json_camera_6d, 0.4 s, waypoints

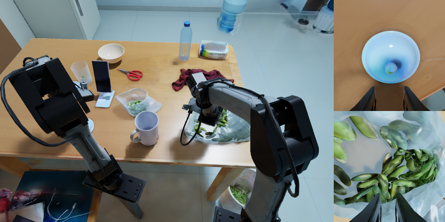R 192 25 752, 39 30 87, 39 -91 14, 18. L -367 20 741, 0 60 80, 70 57 -43, 31. Camera 698, 0 -60 -80
{"right": {"position": [0.192, 0.025, 0.752], "rotation": [-0.834, -0.286, 0.473, 0.393, -0.909, 0.142], "gripper": 0.018}, "left": {"position": [-0.367, 0.020, 0.741], "rotation": [0.714, -0.561, 0.419, 0.700, 0.573, -0.426], "gripper": 0.031}}

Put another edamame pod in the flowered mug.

{"right": {"position": [0.205, 0.044, 0.782], "rotation": [-0.902, -0.124, 0.414, 0.288, -0.886, 0.363], "gripper": 0.017}, "left": {"position": [-0.367, 0.020, 0.741], "rotation": [0.713, -0.562, 0.419, 0.701, 0.573, -0.425], "gripper": 0.032}}
